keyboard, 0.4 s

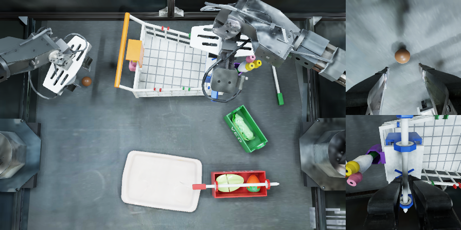R 118 664 239, 0 100 1, -99 0 13, 6. L -250 798 217, 0 100 0, 50 0 87, 44. Camera 862, 1 99 14, 100 -1 0

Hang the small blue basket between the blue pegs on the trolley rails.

R> a1 f33 s2 x6
